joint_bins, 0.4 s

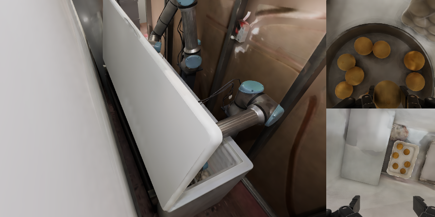R joints 61 -77 137 -159 -87 -41, 442 -387 617, 17 -3 -99, -17 98 -6, 88. L joints 88 5 98 -193 -90 -30, 443 384 104, 0 0 -100, -43 90 0, 45. Camera 769 695 1471, -31 -59 -75, -89 46 0

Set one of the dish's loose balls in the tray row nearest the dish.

132 132 132 120 126 130 255 128 128 128 128 128 128 13
